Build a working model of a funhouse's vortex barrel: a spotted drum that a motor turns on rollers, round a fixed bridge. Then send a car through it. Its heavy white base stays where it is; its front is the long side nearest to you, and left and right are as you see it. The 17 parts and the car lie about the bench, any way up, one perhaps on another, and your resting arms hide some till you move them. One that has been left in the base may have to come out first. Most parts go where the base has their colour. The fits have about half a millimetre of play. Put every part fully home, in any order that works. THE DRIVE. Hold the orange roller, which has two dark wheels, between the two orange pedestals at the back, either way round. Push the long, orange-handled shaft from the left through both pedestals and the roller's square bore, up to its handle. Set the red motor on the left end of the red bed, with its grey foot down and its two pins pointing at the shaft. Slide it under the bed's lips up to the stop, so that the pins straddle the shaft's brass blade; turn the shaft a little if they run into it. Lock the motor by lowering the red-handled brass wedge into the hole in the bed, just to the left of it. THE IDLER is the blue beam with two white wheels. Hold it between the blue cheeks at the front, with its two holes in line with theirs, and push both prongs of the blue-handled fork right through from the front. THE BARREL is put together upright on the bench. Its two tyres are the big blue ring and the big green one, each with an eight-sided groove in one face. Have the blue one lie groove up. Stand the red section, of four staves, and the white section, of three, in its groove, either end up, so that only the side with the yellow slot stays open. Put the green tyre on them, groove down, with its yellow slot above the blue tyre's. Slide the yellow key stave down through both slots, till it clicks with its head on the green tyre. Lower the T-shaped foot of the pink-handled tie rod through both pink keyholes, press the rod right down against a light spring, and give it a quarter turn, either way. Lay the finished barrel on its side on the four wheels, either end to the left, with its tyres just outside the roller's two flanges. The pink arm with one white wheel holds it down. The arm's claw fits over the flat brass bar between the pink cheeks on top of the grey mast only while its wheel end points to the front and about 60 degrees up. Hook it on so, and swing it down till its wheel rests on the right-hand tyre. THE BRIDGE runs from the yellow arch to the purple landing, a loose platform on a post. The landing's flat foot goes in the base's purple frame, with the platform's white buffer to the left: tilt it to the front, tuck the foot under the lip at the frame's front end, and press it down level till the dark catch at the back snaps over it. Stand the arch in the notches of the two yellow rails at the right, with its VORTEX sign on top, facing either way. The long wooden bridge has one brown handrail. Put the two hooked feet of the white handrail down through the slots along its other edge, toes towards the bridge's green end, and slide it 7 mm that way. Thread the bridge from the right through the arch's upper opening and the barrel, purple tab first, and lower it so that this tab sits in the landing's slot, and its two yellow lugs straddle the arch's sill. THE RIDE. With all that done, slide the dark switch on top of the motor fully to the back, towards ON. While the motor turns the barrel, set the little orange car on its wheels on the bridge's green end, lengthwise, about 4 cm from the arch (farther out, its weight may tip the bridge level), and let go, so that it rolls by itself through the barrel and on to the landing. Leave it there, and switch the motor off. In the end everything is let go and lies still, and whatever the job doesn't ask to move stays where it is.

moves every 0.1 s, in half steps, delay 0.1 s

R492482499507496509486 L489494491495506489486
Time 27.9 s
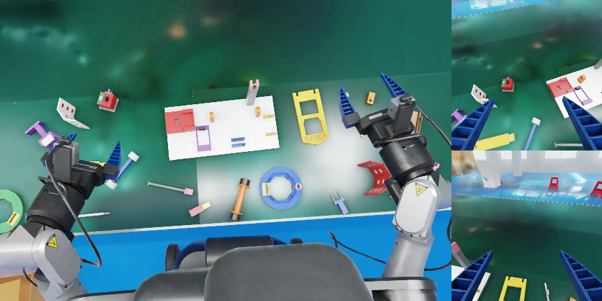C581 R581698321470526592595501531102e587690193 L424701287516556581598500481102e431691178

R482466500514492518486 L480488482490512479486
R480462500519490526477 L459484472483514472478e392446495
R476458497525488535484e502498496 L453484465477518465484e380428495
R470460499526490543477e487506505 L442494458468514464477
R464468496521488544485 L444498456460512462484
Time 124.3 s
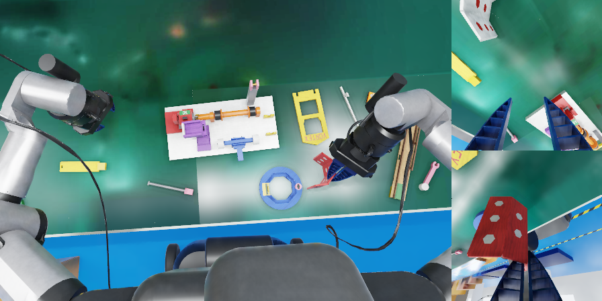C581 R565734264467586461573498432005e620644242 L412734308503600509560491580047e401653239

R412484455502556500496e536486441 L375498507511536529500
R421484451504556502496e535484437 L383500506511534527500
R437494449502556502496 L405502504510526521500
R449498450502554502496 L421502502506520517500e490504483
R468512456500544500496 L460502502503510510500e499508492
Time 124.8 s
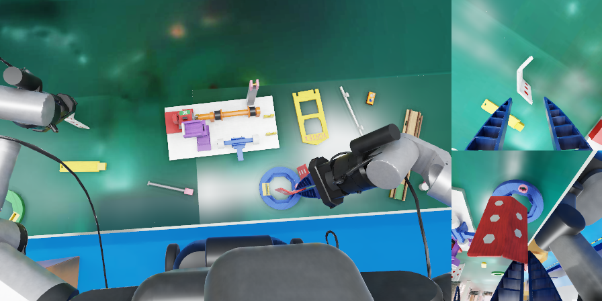C581 R546732256453587488526501403005e627640230 L384733310485597520581500558047e396649234

R476522457498532502496 L492502501
R487528472498520502496 L506502503
R492528479498512502496
R493518489498506502496
R493506491
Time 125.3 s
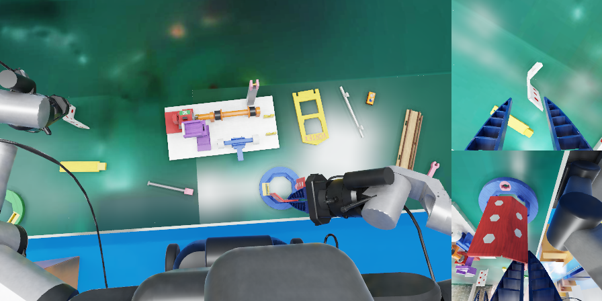C581 R543737250451587497508501400005e629640225 L383733310484597521581501559047e396650233

R496502498
R496502498
R496500498
R496500498
R496500498
R496500498
R496500498
R496500498
R496500498
R496500498
R496500498
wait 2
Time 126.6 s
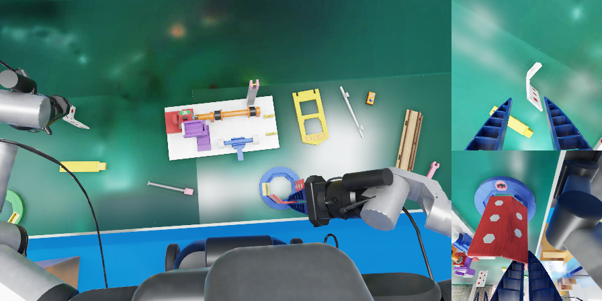C581 R543737250451587496509500400005e629641224 L383733310484597521581501558047e396650233

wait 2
R500504502
R500508502
R502510504
R502512502
R502512502
R502510502
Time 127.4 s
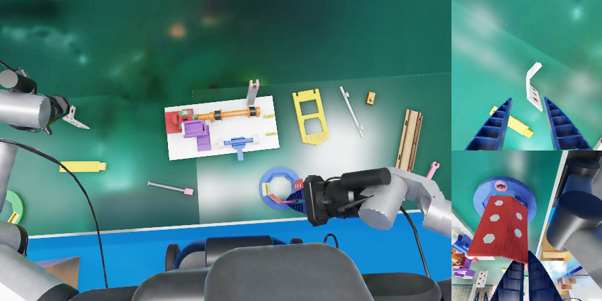C581 R542739250450587496508500400005e628642224 L383733310484597521581501558047e396650233

R502510502
R502510500
R502510500
R502512500
R502510500
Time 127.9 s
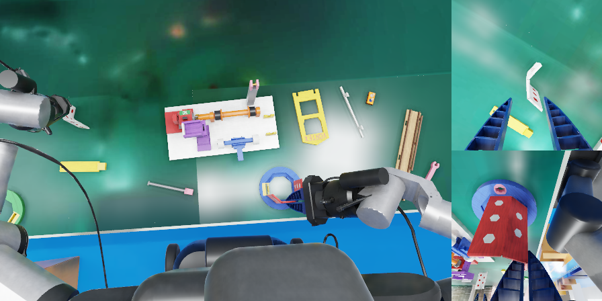C581 R543742250451587496509500400005e628644224 L383733310484597521581501558047e396650233

R502510500
R502510500
R502508500
R502504500
R500500500
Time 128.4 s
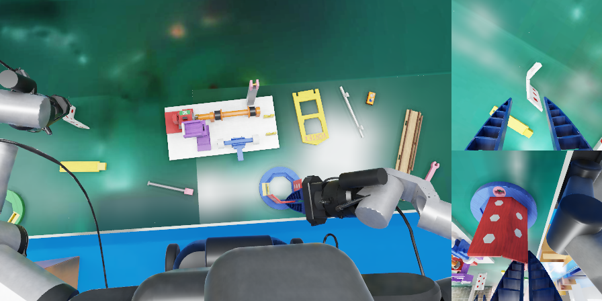C581 R543743250450587496509500400005e628645224 L383733310484597521581501558047e396650233

hold
hold
hold
R500500500500500500522
R500500500500500500522
R500500500500500500516
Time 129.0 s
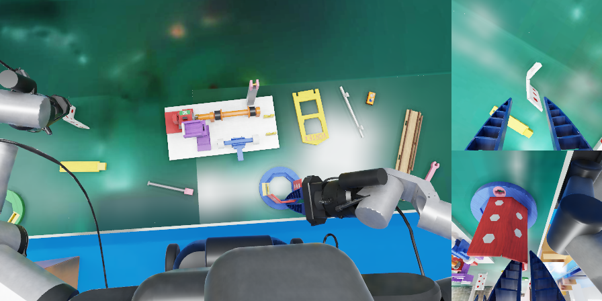C581 R543743250451587496509500400017e628645224 L383733310484597521581501558047e396650233

hold
R504494500
R510486501
R522470504
R529460507
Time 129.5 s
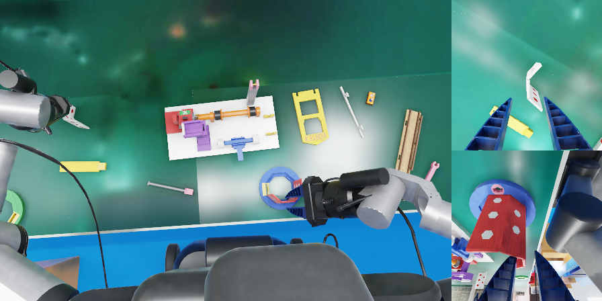C581 R543741250450586495509500400026e628643224 L383733310484597521581501558047e396650233

R529462507
R528466505
R518482504
R510494503
R504498502
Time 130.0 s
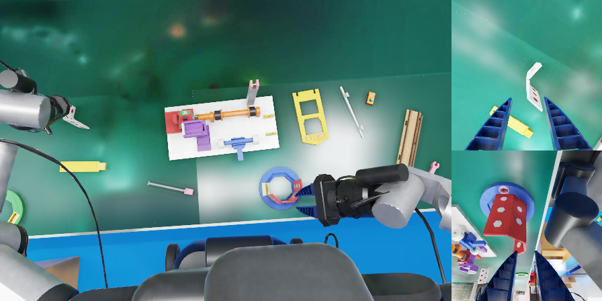C581 R547733250450587496509500400026e630633223 L383733310484597521581501558047e396650233

R506500503
R506500505
R506500505
R506500503
R506500505
R506500505
R506500505
R506500505
R506500505
R504500502
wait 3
L498514504500500500492
L493530507500500500492
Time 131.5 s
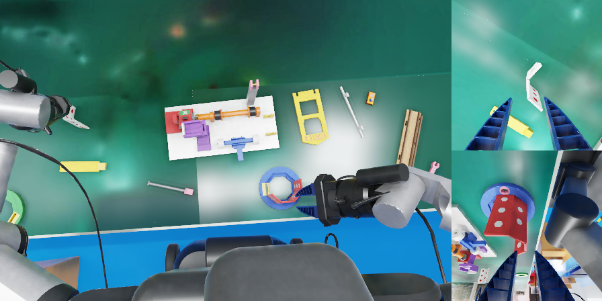C581 R548733250450587496509500400026e630633223 L383734311484596521581501558045e397651234

L493538507500500500488
L493540507500500500492
L495534508
L495528506
L495520506
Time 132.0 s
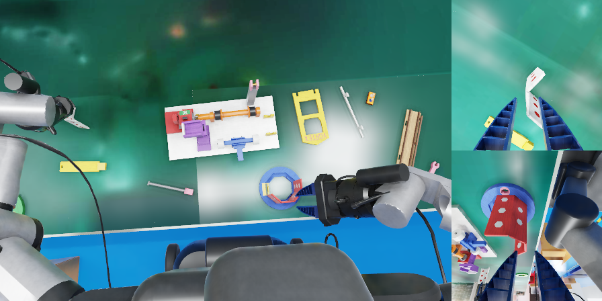C581 R548733250450587496509500400026e630633223 L382743313485596522581500558032e401655237

L498514502
L500506502500498500484
L500502500500500500484
L500500500500500500476
L498500500500500500483
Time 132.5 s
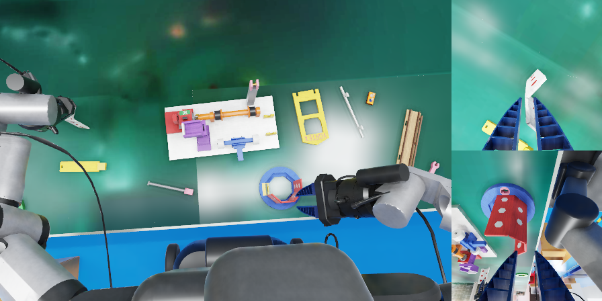C581 R548733250450587496509500400026e630633223 L381745313485596522581500559005e402656238

L498500498498500500495
hold
hold
hold
hold
